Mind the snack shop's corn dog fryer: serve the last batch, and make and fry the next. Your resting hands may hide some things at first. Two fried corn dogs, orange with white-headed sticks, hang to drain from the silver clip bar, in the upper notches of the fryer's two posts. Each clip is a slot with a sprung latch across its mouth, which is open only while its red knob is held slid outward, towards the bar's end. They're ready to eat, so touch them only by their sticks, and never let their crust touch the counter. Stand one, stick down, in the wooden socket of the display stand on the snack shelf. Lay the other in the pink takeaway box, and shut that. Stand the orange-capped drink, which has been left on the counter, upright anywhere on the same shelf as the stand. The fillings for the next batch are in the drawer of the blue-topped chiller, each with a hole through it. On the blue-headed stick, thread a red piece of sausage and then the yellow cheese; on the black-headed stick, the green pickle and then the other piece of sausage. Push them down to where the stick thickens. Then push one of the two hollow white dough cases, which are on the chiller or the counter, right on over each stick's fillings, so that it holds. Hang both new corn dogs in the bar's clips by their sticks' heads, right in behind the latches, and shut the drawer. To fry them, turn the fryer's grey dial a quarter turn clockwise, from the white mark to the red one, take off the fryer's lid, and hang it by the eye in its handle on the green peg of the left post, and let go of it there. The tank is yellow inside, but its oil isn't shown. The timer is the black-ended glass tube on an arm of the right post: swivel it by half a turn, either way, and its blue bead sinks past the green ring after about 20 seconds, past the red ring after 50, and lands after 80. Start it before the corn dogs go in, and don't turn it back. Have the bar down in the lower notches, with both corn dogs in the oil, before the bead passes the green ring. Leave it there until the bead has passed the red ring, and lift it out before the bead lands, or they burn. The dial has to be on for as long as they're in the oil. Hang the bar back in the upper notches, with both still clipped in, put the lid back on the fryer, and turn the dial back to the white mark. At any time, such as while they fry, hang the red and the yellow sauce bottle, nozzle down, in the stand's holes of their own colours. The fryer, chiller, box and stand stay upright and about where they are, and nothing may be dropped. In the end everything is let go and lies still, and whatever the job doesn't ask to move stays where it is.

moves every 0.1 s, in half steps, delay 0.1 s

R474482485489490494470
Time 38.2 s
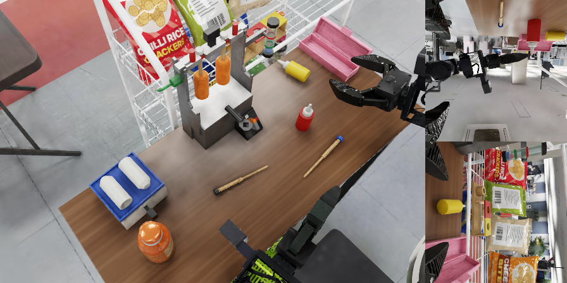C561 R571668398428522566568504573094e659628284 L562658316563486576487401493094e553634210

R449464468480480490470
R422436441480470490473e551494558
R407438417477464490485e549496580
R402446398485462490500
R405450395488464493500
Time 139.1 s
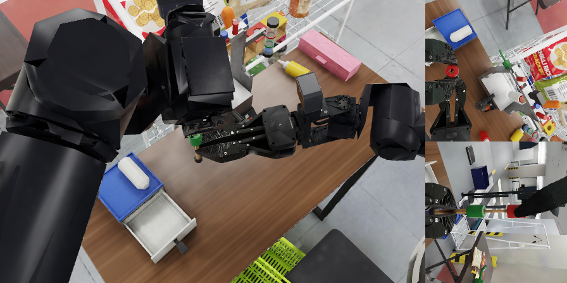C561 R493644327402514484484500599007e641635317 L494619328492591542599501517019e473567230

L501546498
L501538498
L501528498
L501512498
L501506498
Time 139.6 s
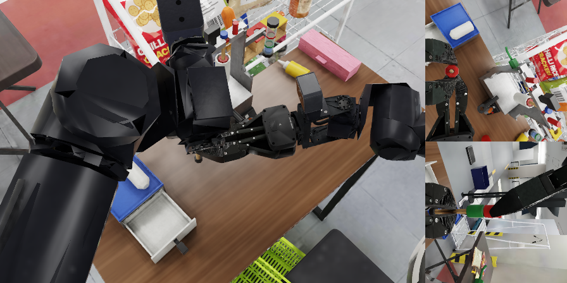C561 R493644327402514484484500599007e641635317 L494627328492591542599501517019e473571229

hold
hold
L501502498500500500527
L501502498500500500527
L501502498500500500524
L500500500500500500512
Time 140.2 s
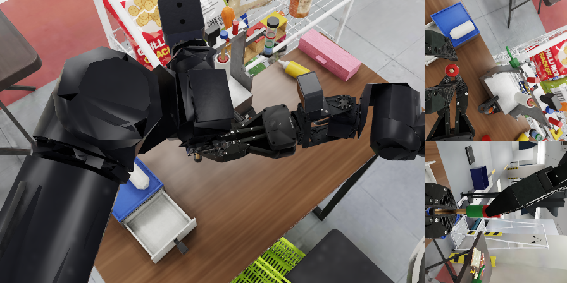C561 R493643327402514484484499599007e641635317 L494628328493591542599500517038e473571229

hold
hold
hold
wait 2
L500476490
L503452480
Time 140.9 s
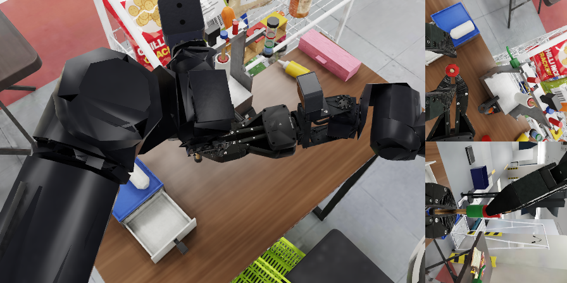C561 R493643327402514484484500599007e641635317 L494627328493591541599500517046e473571228

L485450468502492501500
L470460461502486501500
L436512462503472502500
L415558469503462502500
L418602479500460503500
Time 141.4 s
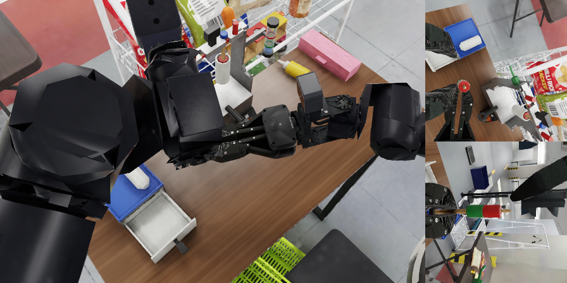C561 R493643327402514484484500599007e641635317 L485622320486590542595501531046e474568219

L431616494502462501500
L447626506502466501500
L446628511502466501500
L462618516503472500500
L468608515503474500500
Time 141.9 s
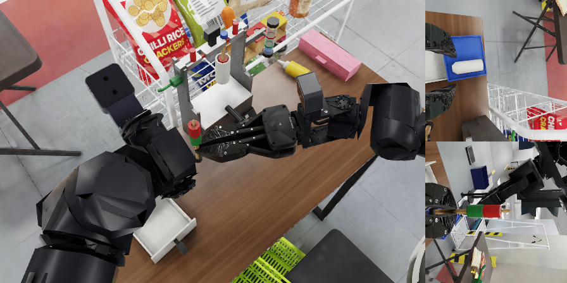C561 R493643327402514484484500599007e641635317 L467649322470588538580501560046e476578216

L480580512503480500500
L488558509503484500500e512542514
L496528505502492501500e508528506
L501514498
L502502501
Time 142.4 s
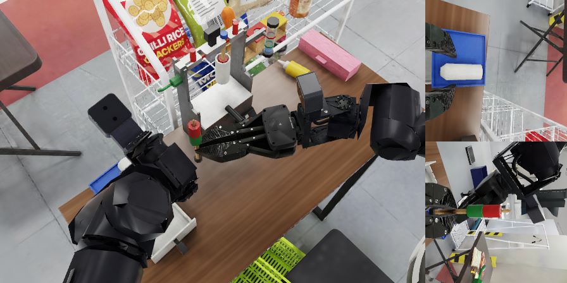C561 R493643327402514484484500599007e641635317 L463664324464587535571500570046e478587219

hold
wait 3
L494514508500502500500
L486530514
L485538513498502499500
L489538514
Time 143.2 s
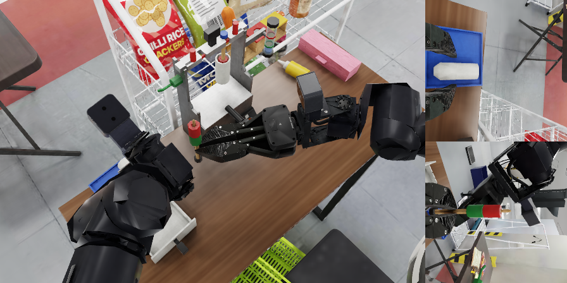C561 R493643327402514484484500599007e641635317 L461668327465586536572500570046e478588221

L490532513
L493528509
L495518503
L500508500
hold
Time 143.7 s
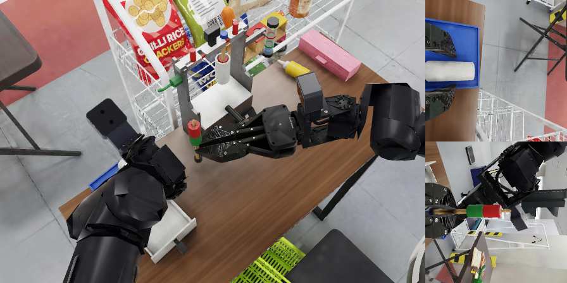C561 R493643327402514484484500599007e641635317 L458674329465587536572500570046e479590225

hold
L501502498500502500460
L501502498500502500460
L501502498500500500462
L501502498500500500470
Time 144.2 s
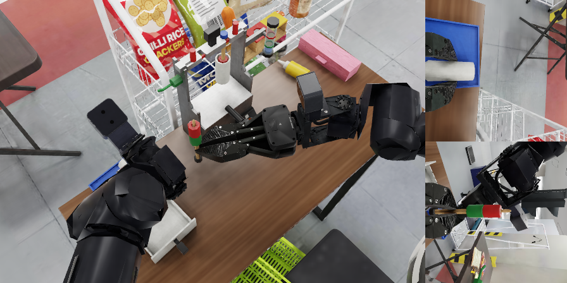C561 R493643327402514484484500599007e641635317 L459674329465586536572500569031e479590225

L501502498500500500470
L501502498500500500470
L500502500
L500500500
L500472500
L500442500
L505408507508524503490
L515394510515546507490
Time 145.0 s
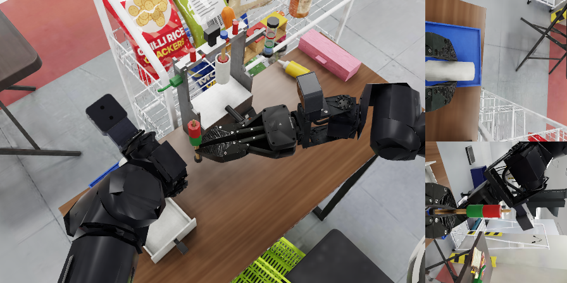C561 R493643327402514484484500599007e641635317 L461668328467587537575500566031e478587223

L520384503512560520490
L532378502508572529490
L538378507504574537490
L529382505505572542490
L535394507505572545490e501468473
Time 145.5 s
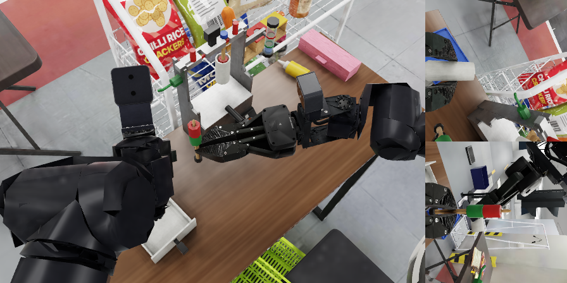C561 R493643327402514484484500599007e641635317 L471642328481579558598515512031e476574212

L530402503505568549490e505474471
L535414504505566549490
L533420503503566551490
L530428501504566554490
L530436501505564555490
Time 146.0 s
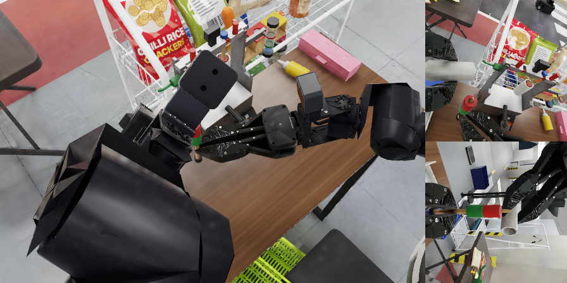C561 R493643327402514484484500599007e641635317 L480621329490571569572554455031e478567203

L525448497506560558490
L524454499506560558490
L522464497506560558490
L514468498507556559490
L511474499507554562490
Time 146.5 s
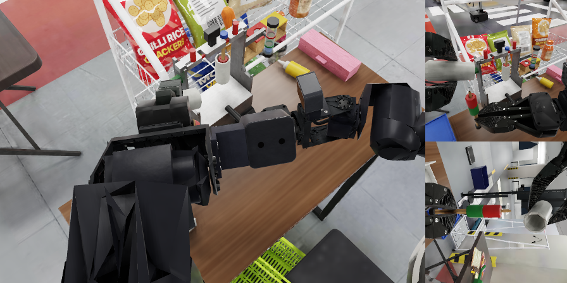C561 R493643327402514484484500599007e641635317 L489609329497564577503577436031e483564193

L513476500507556562490
L510482500509554563490
L504482501512552563490
L506490502511552564490
L503494502512550565490
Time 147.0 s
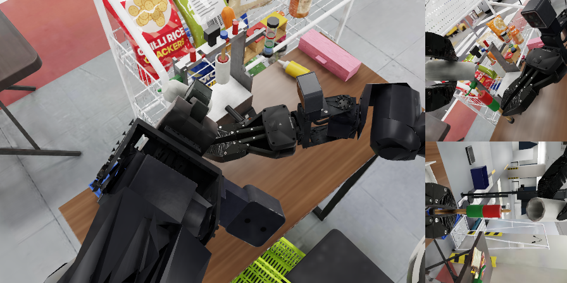C561 R493643327402514484484500599007e641635317 L493606328503558582433562458031e484562190

L505500504512550565490
L503504502512548565490
L503506502513542558490
L504508501510536551490
L501510498507524536490
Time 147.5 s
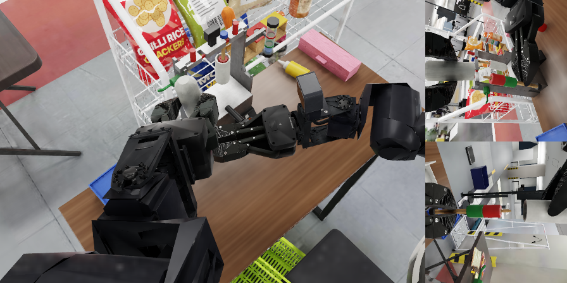C561 R493643327402514484484500599007e641635317 L494608329507551586401515499031e484562190

L503508500504516524490
L503504500501508511490
hold
hold
L502496501
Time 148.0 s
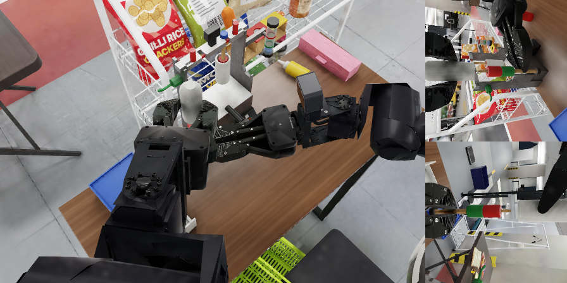C561 R493643327402514484484500599007e641635317 L494609329508550586400500509031e485562189

L502496501
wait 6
L500512500
L498524499
L500532497497500498490
L498532499
L498528499
L500526497
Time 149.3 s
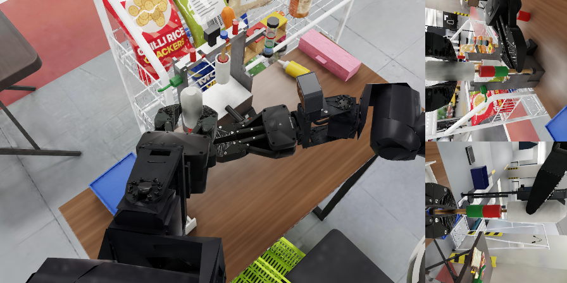C561 R493643327402514484484500599007e641635317 L494614329509551586400501510031e484563190

L498524499
L498524499
L498530499
L500536497
L500540497
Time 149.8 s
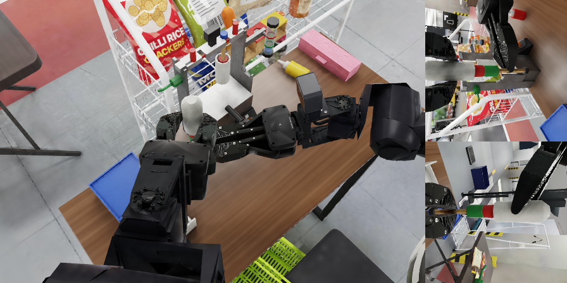C561 R493644327402514484484500599007e641635317 L494619329509550586400501510031e484564190

L500540497
L500538497
L500536497
L500536497
L500536497
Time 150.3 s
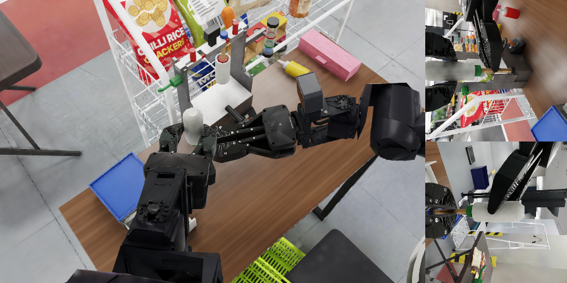C561 R493643327402514484484500599007e641635317 L494627329509550586400501510031e484566191

L500524497
R498494499 L501516496
R497492498 L501512496
R498494499 L500508497
L500508497
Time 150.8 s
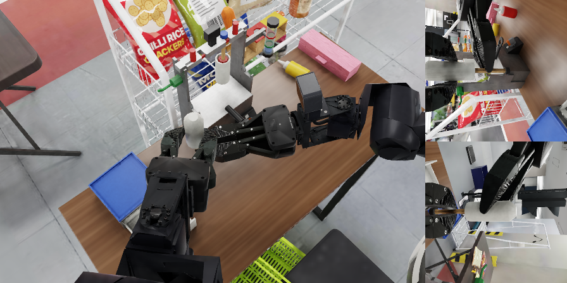C561 R493644327402514484484500599007e641635317 L494630329509550586400501510031e483567192

L500506497
L500506497
L498504499
L498504499
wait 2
L498502499500500500514
L498502499500500500513
L498502499500500500512
